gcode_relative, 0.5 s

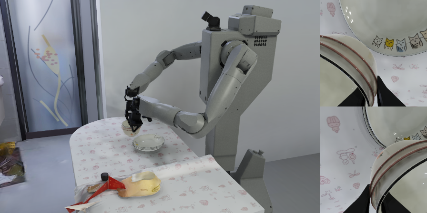R 582 -151 134, 8 28 -96, -8 96 27, 15. L 564 -43 133, 16 -25 -95, -20 94 -28, 14. Base. Head -14 57. Camera 626 1648 906, -13 -93 -34, -99 14 0

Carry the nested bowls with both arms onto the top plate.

T1 G91 G1 X-81.7 Y33.2 Z-2.6 A0.2 B1.4 C0.1 S8.5
T2 G91 G1 X-81.8 Y33.1 Z-2.4 A-0.2 B1.3 C0.0 S7.1
